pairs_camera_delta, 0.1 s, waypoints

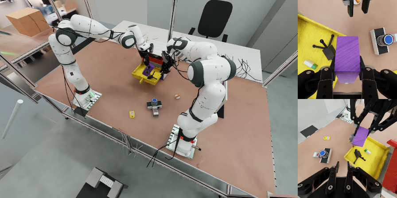R 116 -242 1166, -53 58 62, -19 -79 58, 33. L 1 -302 1153, 35 68 65, -9 71 -70, 37. Camera 1069, 0 -59 -81

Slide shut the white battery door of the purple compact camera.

R: position x=+5 y=+46 z=-43 rotation rx=+6.9 ry=-3.5 rz=-10.5 grip=+7 | L: position x=+3 y=-4 z=+11 rotation rx=+2.3 ry=+0.5 rz=+12.4 grip=-37
